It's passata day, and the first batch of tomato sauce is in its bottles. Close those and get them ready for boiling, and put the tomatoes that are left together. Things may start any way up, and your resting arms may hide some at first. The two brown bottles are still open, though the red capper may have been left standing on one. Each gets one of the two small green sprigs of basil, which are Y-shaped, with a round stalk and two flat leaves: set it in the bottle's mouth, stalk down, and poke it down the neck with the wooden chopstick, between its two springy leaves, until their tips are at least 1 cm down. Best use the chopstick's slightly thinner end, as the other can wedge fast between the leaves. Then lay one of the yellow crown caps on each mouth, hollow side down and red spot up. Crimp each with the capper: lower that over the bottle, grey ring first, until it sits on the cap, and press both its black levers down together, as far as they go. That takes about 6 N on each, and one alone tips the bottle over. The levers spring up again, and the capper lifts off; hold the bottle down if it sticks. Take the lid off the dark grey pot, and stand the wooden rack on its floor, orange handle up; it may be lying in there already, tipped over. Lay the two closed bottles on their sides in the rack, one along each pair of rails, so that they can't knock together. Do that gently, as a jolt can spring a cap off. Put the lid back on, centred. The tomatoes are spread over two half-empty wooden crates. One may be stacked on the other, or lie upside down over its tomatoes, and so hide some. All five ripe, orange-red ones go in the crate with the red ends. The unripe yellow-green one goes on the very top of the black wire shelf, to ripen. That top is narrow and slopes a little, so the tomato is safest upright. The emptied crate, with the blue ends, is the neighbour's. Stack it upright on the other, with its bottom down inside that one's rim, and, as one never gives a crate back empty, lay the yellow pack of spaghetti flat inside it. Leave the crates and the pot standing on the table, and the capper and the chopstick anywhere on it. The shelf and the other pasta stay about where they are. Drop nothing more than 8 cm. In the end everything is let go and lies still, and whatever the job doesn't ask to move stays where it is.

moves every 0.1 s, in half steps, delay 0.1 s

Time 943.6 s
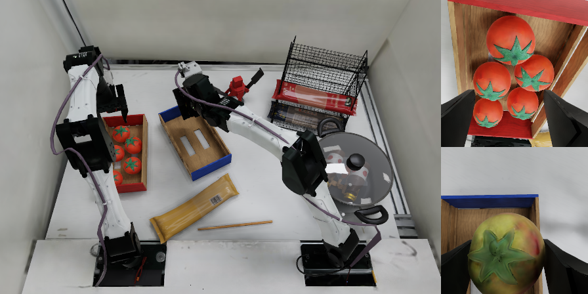C561 R474697402459549577588501547064 L412707389494599509596503526069

R586470496504518505500
R562482499504514505500
R563484500504516505500
R570484498502516504500
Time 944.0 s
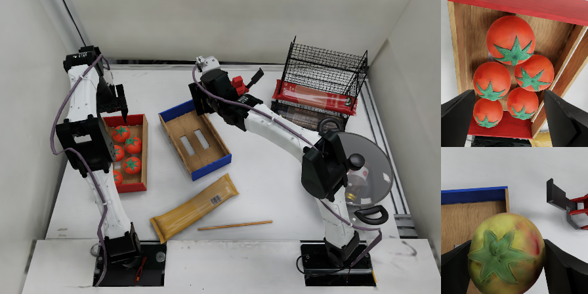C561 R486690401462547580591501542064 L412707389494599509596503526069

R585486494500518503500
R569486499502516504500
R572482499502518504500
R572486494500518503500
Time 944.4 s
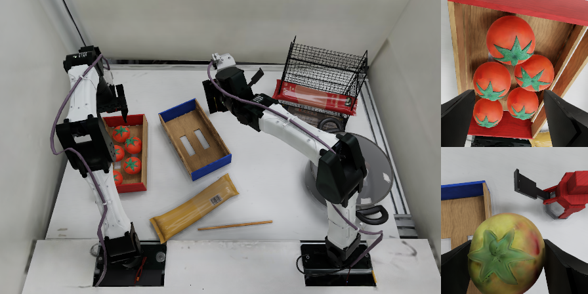C561 R497686400466547582593501538064 L412707389494599509596503526069

R583492490499518502500
R568498494499516502500
R573496493499516502500
R576498489497516500500
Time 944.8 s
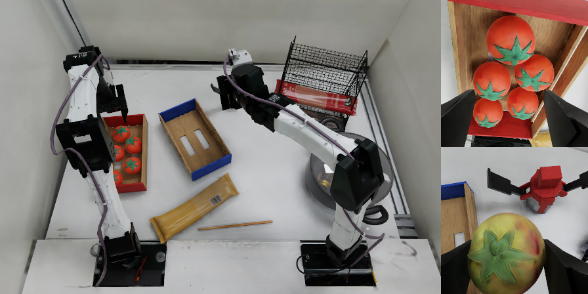C561 R507681399470545584595502532064 L412707389494599509596503526069

R588504486494518498500
R570506490496514499500
R572504492496514499500
R574510488494514498500
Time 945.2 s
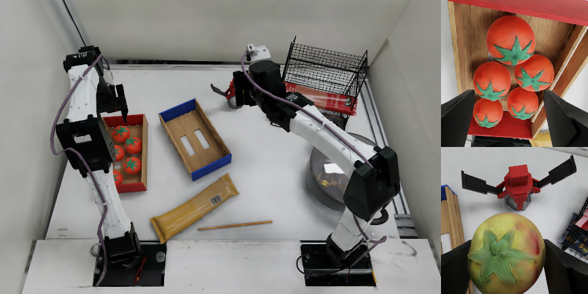C561 R518675398475543587596502526064 L412707389494599509596503526069

R587512488491516496500
R566516490491512496500
R566514500492512497500
R565518509491510496500
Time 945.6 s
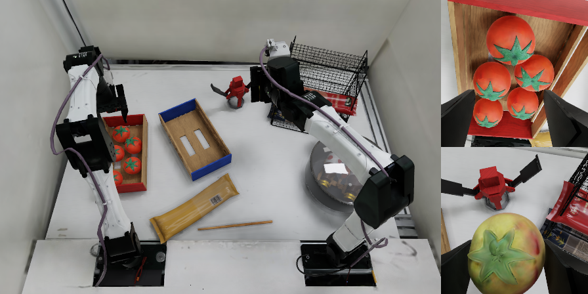C561 R530671398482542589598503519064 L412707389494599509596503526069

R579518516491512496500
R561520514491510496500
R556508517492508497500
R554496523496508499500
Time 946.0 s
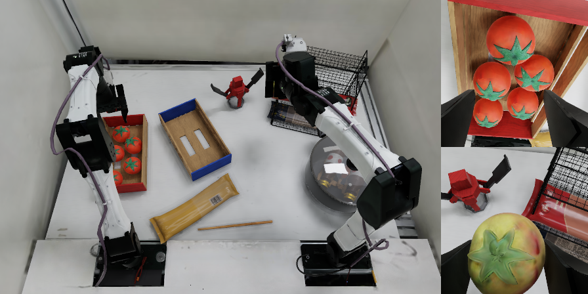C561 R541671401489544589599502511064 L412707389494599509596503526069

R568486533496510499500
R559492531498510499500
R558500533495510497500
R554512535492508497500
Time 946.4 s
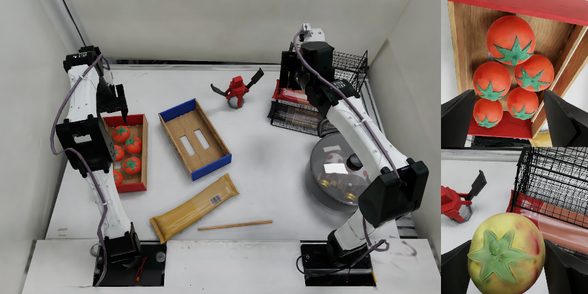C561 R552665405494542591600503505064 L412707389494599509596503526069

R565510543491510496500
R555520541490510498500
R556526539488508496500
R553530539487508498500
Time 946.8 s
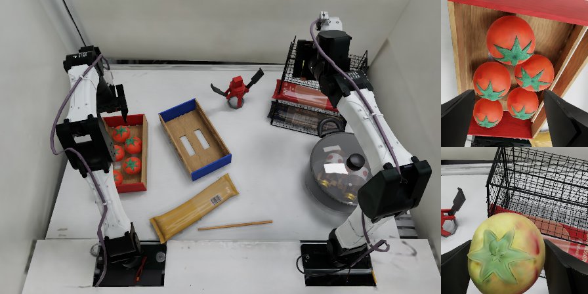C561 R562660410500541591600503499064 L412707389494599509596503526069

R566524546490510498500
R556526539490510498500
R550526537490508498500
R542528534488506499500
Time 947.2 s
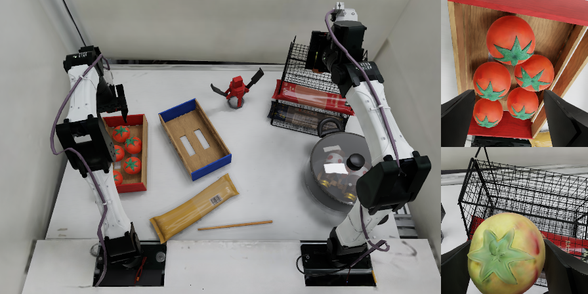C561 R572657415506541591600503492064 L412707389494599509596503526069

R546526539488506499500
R546530535488508499500
R537536531488506499500
R520542524488502499500
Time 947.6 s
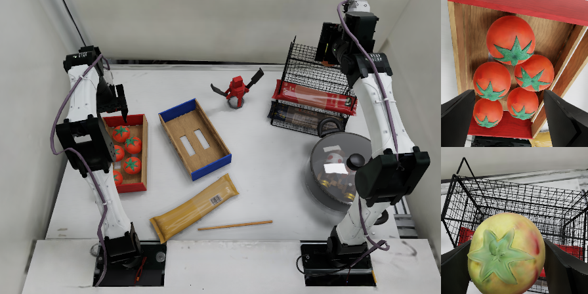C561 R579654419510541591599503488064 L412707389494599509596503526069

R516542523488502499500
R516540523488502499500
R516536526490502500500
R517538524490502500500
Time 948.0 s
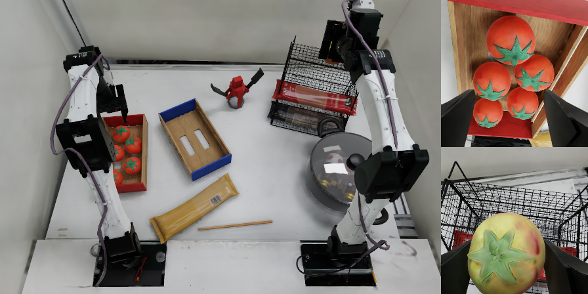C561 R582653420511542590599503486064 L412707389494599509596503526069

R517540524490502500500
R517540524490502500500
R513540524490502500500
R508542520490500500500
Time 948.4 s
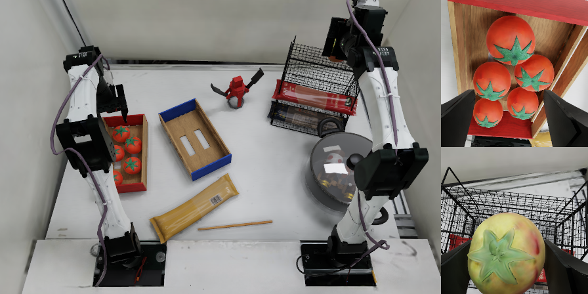C561 R585653422513542590599503485064 L412707389494599509596503526069

R502544518488500499500
R500544517491500499500
R500542517491500499500
R500544517491500499500
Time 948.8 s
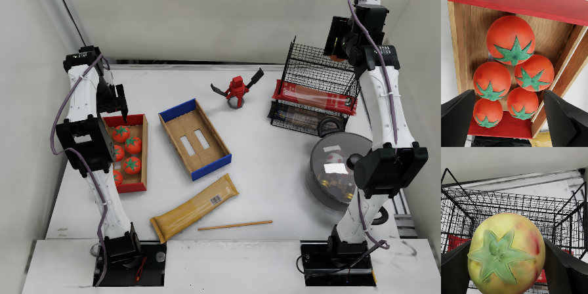C561 R585652422513542590599503484064 L412707389494599509596503526069

R500544517491500499500
R500544517491500499500
R500544517490500500500
R500544517490500500500
R499540516493500500500
R499532512493500500500
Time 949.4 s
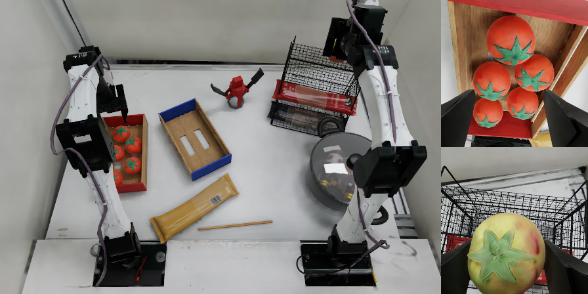C561 R585654423513543589599502485064 L412707389494599509596503526069

R499526512
R499524512
R499526512
R499524512
R500526510
R500526510
R499526512
R499524512
R499526512
R500526510
R499526512
R499526512
R499526512
R499526512
R502528518
R503528524
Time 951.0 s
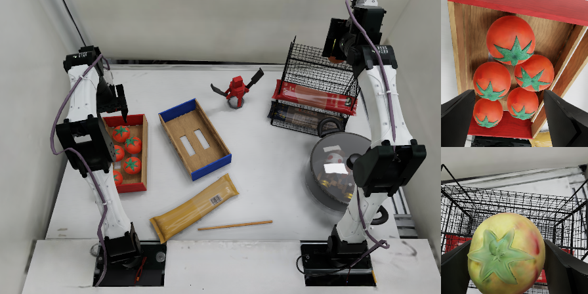C561 R585656423513544589599502484064 L412707389494599509596503526069

R505528535
R507522542
R510520548
R510520546
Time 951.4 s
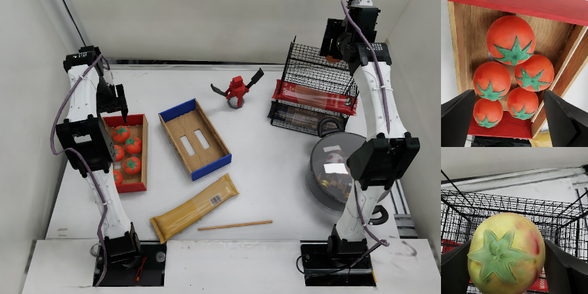C561 R586659429513545588599502484064 L412707389494599509596503526069

R509522536
R506522526
R506518519
R506514516
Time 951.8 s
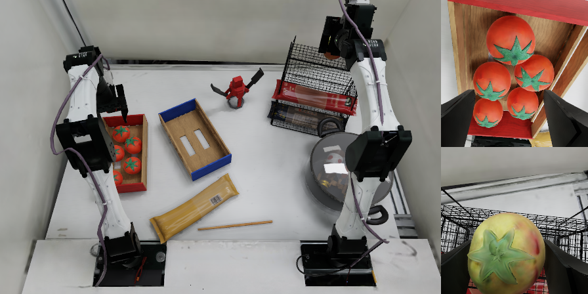C561 R586662434513546588599502484064 L412707389494599509596503526069

R505512513
R503514510
R503518507
R503518507
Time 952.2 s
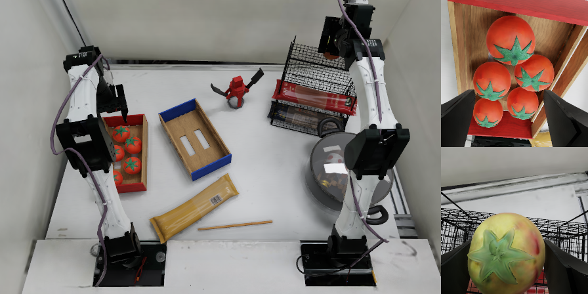C561 R587664436513546588599502484064 L412707389494599509596503526069

R503520507
R504518505
R504512505
R504506505
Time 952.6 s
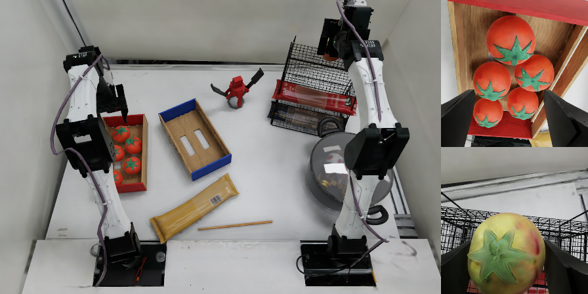C561 R587666436513547587599501484065 L412707389494599509596503526069

R502500504
R502498504
R502498504
R503500502
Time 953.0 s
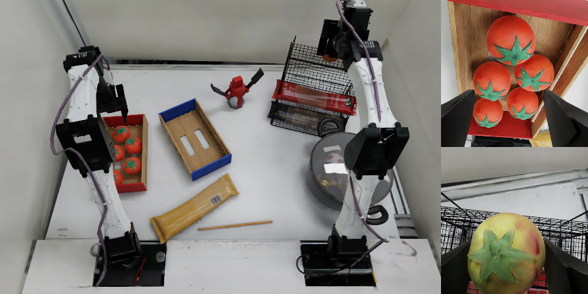C561 R587667436513547587599501484065 L412707389494599509596503526069

hold
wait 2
R503498502
R502496501
R502496497
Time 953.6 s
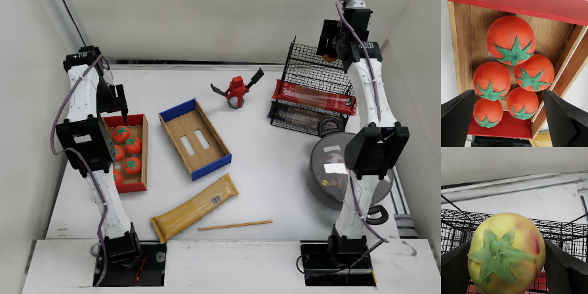C561 R587667437513546588599502484065 L412707389494599509596503526069

R501496496
R501496496
R501496496
R501496496
R501496496
R501496496
R501496496
R501496496
R501496496
R501496496
R501496496
R501496496
R501496496
R501496496
R501496496
R502496494
